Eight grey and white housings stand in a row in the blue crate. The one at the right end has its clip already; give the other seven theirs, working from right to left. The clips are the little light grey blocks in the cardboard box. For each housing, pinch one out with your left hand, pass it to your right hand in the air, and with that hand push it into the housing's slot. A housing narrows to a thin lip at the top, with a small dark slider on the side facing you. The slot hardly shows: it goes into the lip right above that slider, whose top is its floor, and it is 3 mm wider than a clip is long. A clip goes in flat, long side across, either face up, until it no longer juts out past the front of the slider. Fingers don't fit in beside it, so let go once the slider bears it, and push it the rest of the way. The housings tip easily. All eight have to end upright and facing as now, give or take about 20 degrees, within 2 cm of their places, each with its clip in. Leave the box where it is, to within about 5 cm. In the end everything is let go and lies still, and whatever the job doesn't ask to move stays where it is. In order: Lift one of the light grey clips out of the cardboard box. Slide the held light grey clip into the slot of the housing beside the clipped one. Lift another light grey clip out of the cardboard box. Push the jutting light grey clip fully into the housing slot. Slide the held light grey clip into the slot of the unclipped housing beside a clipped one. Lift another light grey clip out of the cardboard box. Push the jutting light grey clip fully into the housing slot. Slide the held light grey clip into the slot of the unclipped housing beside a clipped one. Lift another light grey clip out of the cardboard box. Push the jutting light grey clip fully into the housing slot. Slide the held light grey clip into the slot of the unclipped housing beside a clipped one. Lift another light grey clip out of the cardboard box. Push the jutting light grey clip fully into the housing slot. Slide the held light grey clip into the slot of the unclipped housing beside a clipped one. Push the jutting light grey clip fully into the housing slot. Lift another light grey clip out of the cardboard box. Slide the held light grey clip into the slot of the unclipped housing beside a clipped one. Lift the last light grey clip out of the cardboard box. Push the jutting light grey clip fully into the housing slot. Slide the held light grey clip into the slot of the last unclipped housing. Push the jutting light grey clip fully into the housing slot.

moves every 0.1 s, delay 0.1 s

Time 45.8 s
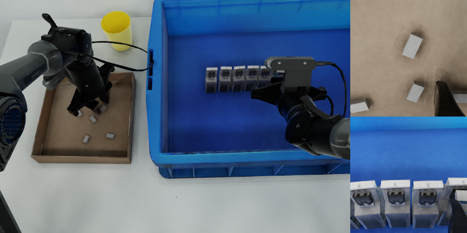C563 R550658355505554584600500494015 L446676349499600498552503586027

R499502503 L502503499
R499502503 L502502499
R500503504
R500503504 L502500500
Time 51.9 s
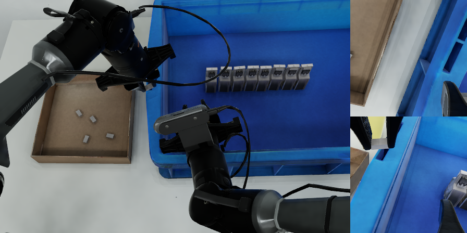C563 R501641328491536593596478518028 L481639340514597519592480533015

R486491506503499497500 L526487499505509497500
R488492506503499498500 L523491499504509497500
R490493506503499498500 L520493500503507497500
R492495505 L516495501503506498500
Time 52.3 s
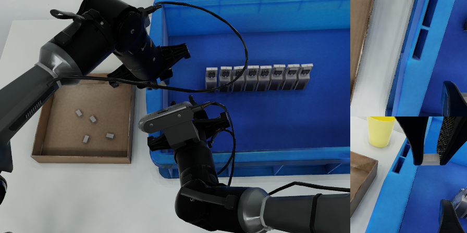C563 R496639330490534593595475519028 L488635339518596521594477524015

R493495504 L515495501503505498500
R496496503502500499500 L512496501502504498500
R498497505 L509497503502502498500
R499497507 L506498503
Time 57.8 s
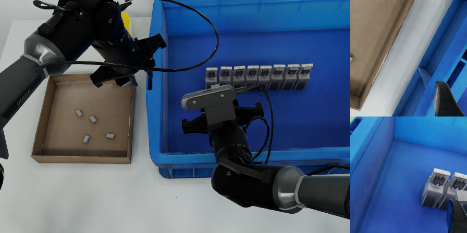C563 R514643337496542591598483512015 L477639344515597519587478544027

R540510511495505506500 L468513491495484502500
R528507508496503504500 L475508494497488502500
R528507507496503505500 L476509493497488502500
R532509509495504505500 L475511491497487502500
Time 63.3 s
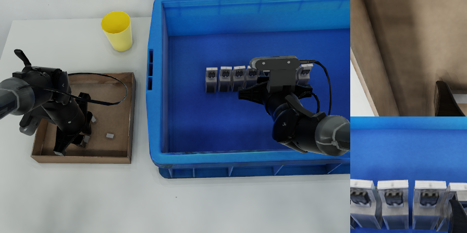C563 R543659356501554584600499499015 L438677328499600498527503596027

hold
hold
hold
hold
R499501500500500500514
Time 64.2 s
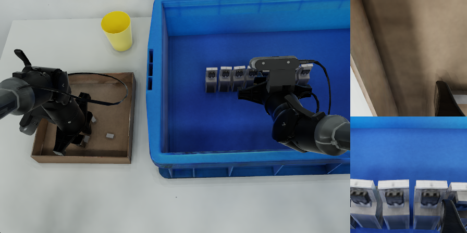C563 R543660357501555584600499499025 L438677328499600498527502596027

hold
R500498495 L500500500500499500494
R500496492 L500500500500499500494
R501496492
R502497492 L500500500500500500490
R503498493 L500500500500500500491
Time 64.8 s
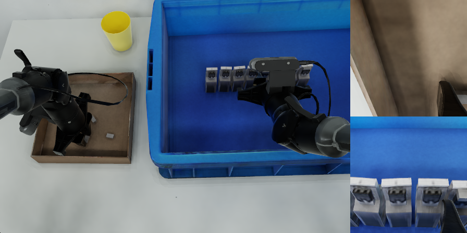C563 R542659356501554584600500499025 L438677328499600498527502596020

R503499495500501500475
R503498497500501500475
R503499501500500499490
R503499504
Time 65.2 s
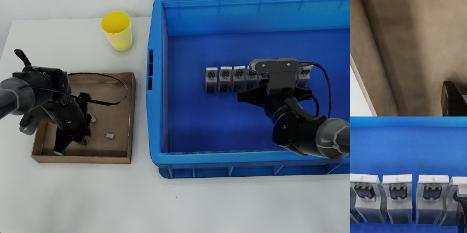C563 R542659355501555584600500499000 L438677328499600498527502596015

R502499504
R501500505
R501501506
R501502504
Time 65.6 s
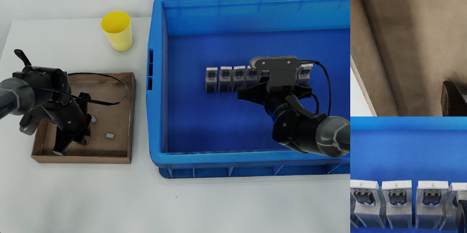C563 R542659356501554584600500499000 L438677328499600498527502596015

R501501502
hold
hold
hold
hold
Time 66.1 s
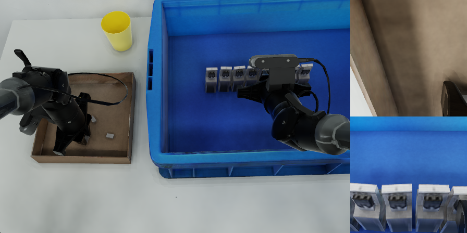C563 R542659357501554584600500499000 L438677328499600498527502596015

hold
hold
hold
R500498495 L502489500501502500500
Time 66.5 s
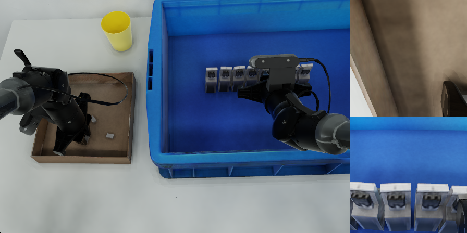C563 R543659357501555584600499499000 L438677328499600498527502596015

R500495489 L503478501502504500500
R496492482501500500500 L511467504504510499500
R493490477502499499500 L518460505505516499500
R493491481 L518467503504515499500
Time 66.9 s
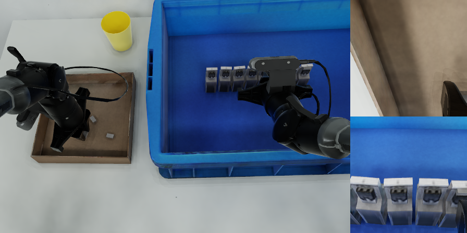C563 R542658354500555584600499500000 L439671330500600501532499595015

R487488481504499498500 L522469503504516499500
R479486480505498497500 L526467504505518499500
R481488482505498497500 L523471503504515499500
R480487482505498496529 L525470504505516499500
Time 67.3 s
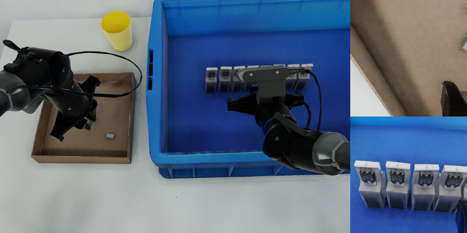C563 R535655348498552585600497504000 L445662332501600506548494587015

R476485481506498496529 L528468504505517499500
R480485485506499497518 L525472503504515499500
R477484484506498498500 L528472503505516498500
R475484483506498497500 L532472503505518498500
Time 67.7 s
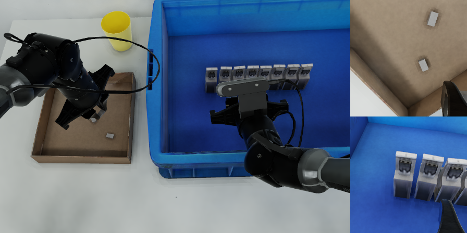C563 R526652342497549587599491509028 L453654334503599511562489578015

R480486485505498497500 L528475502504516498500
R477486484505498497500 L531475502505516499500
R475487482506498496500 L534475502505518499500
R480489485505499497500 L530479502504515499500
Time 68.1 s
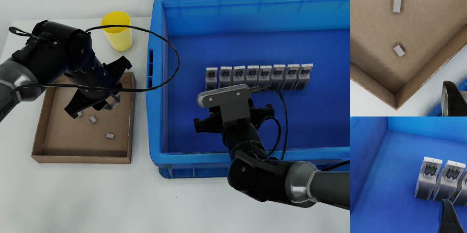C563 R517647338494544590598488512028 L462647336508598516574484565015

R478489483505498496500 L532480502504516499500
R475488482505498496500 L535482502504518499500
R480489485505498496500 L531486501504516499500
R477489484505498496500 L534486501504516499500
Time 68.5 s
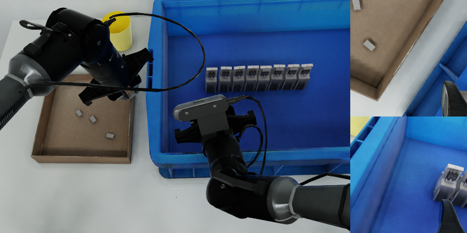C563 R508644332492540591597483516028 L472641338512597520584479550015

R476489485505498496500 L536486502504517499500
R479489487504499496500 L533487502504516499500
R483491495504498497500 L529488500503514499500
R487492503503499497500 L525490499502512500500
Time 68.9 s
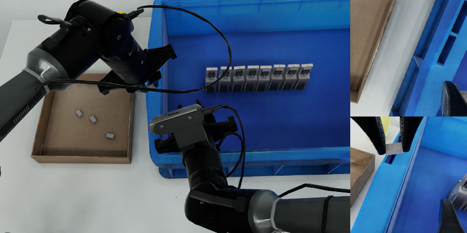C563 R499640328489536593596479519028 L483638339517596522591476534015

R490493508503500497500 L523491499502511500500
R492493509503499497500 L520492498502509500500
R494495508503500498500 L517493498502508499500
R495496506 L514494497501507499500
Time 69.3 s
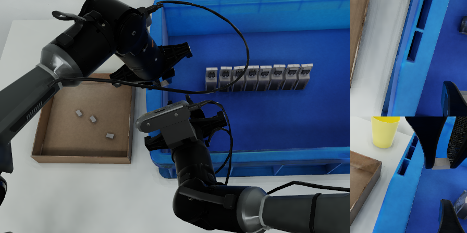C563 R495638330489534593595476520028 L489636340519595523594475524015

R496497504 L511495497501506499500
R497497506 L508496497500504500500
R498497507 L506496497
R498497508 L505497497
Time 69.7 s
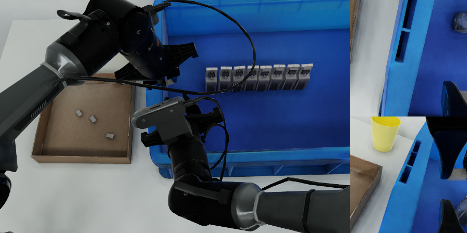C563 R494638332489534594595475520028 L491635340521595523595475520015

R498498506 L504497496
R498499504 L504497496
R498500502 L504497496
L503498497
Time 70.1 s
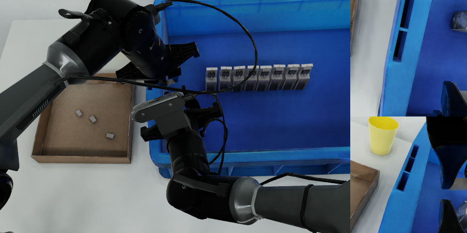C563 R494637334490533594595475519028 L492635340521595523595475519015

L501499498
hold
hold
hold
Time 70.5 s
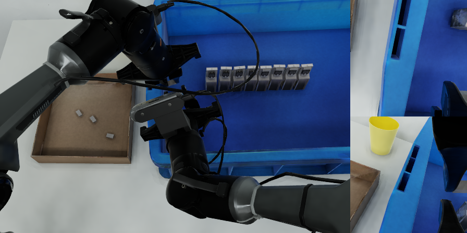C563 R493637334490533594595474520028 L492634339521595523595475518015

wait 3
R500500502
R499501505
R499501507
R498500507500499500496
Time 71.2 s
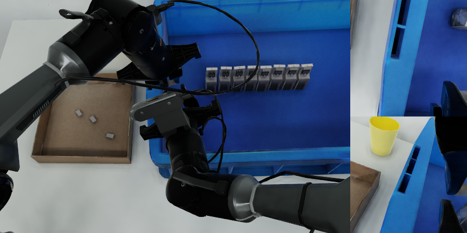C563 R493637335489533594595474520028 L492634339521595522595475518015

R498500505
R499499503
hold
hold
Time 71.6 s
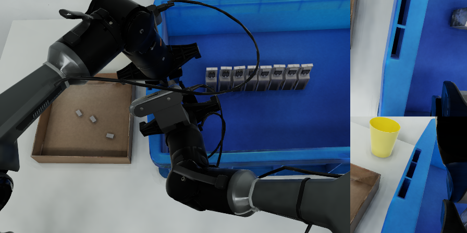C563 R493637337489533594594474521025 L492634339521595522595475518015

hold
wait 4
R500500499500500500487
R500500499500500500487
R500500500500500500494
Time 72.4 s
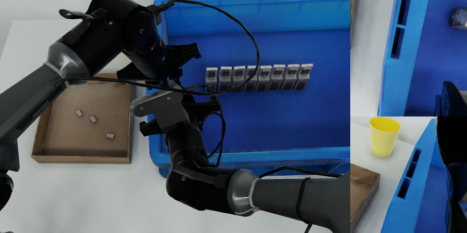C563 R493637337488533594594474521016 L492634339521595522595475518015

hold
hold
hold
R500500500500500500507
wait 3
L500500500500500500513
L500500500500500500513
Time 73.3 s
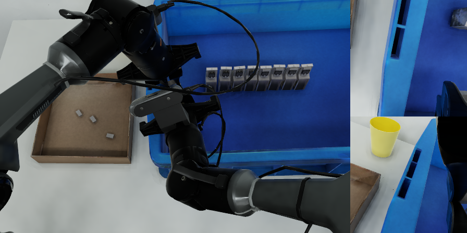C563 R493637337488533594594474521015 L492634339521595522595475518018

L500500500500500500507
hold
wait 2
R503502493 L494498507
R507504486499501501500 L487497513
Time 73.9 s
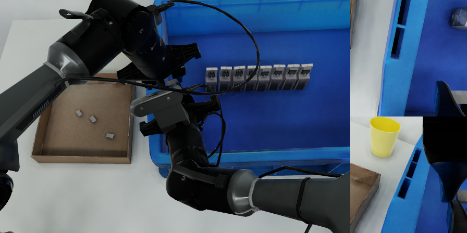C563 R493637337488533594594474521015 L492634339521595522595475518027

R521508490497504503500 L474502514500507502500
R534511496495506505500 L464509512499513504500
R532508501496507505500 L471510507498512504500
R534510507495507506500 L472511501498512504500
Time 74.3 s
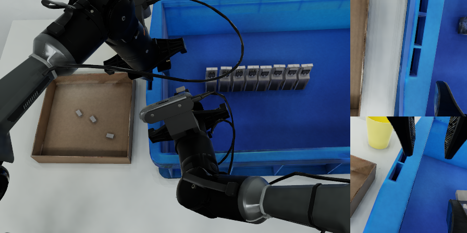C563 R498640334490535593595476519015 L485635344521595521597476509027

R535511510494506506500 L471512499498513504500
R537512511493506506500 L470513499498514505500
R538513512493506506500 L469514499499514505500
R538513512493506507500 L468514498499515505500
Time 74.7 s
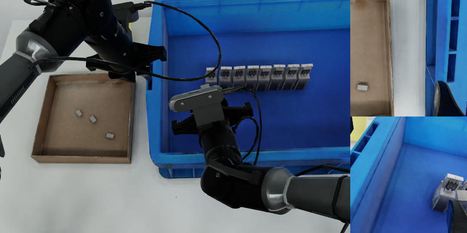C563 R510643337495541591598483514015 L476638344520597516598481495027

R536513511494506506500 L470513498499514504500
R537513512494506506500 L470514500499514504500
R538514513494506506500 L469515499499514505500
R535513512494506506500 L471514499499514505500
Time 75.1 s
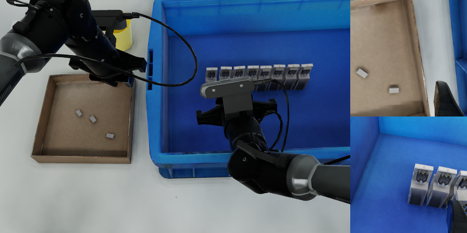C563 R522647342498546589599490507015 L467642344518598512596485478027

R532517514494506506500 L470515498498514505500
R529522517493506507500 L468516498498515505500
R524521516494505506500 L470516498498513505500
R515522515495503503500 L467519497497515505500
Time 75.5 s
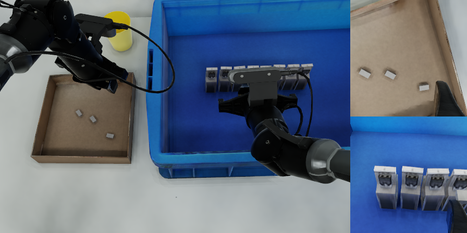C563 R533652347501551586600497501015 L457646343515599508592489462027

R506520515497501501500 L463522497496518506500
R502514510 L471519498497514505500
R500508510 L469521497496514506500
R499506510 L465523496496516507500
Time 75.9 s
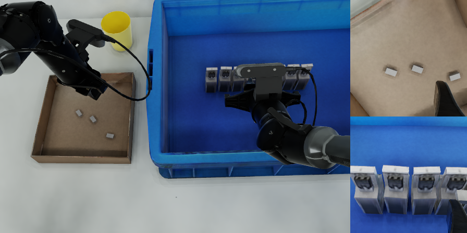C563 R536657351501554584600498499015 L448650343512599504584492447027

R500505508 L471519497497513506500
R500503504 L469522498497514506500
R500502501 L468524500498514506500
L472522501498512505500
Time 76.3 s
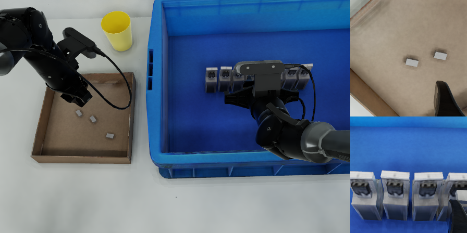C563 R536658353501554584600499500015 L439655342507600500575495434027

L480524503498512505500
L487524505498510504500
L490524505498509504500
L491522504498508504500
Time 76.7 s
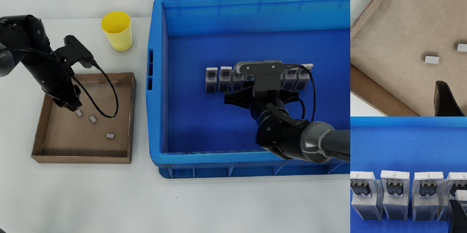C563 R536658354501554584600499499015 L434661343503600498565497424027

L492518503499506503500
L494516502499504502500
L496516501
L496516500
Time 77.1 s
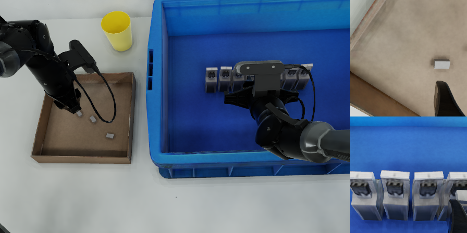C563 R536659354501554584600499499015 L433665344501600498560498420027

L497516499
L497515499
L497512499
L497509499
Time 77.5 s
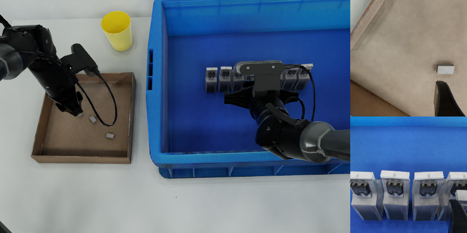C563 R536659354501554584600499499015 L433668344501600498560498420027

L497508499
L497507499
L497507499
L497506499
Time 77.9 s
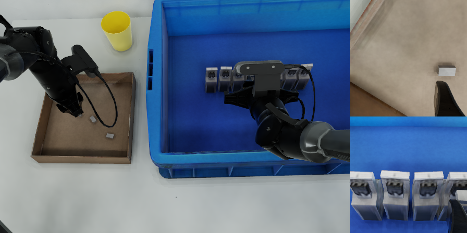C563 R536659354501554584600499499015 L433669344501600498560498420027

L498503500
L498501500
hold
hold
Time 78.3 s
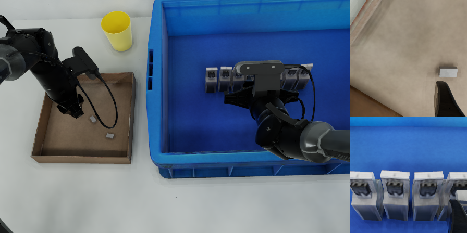C563 R536659354501554584600499499015 L433670344501600497560497420027

R501500502 L502506503
R501501503 L504511506
R500501503 L504512506
R499501502 L504511505
R499501502 L504509504
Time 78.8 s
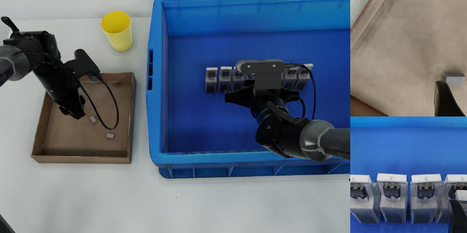C563 R536659354502554584600499498015 L432673345500600496560497420027

R499501502 L504509503
L503506501
R499500502 L503505500
R499500502 L503505500
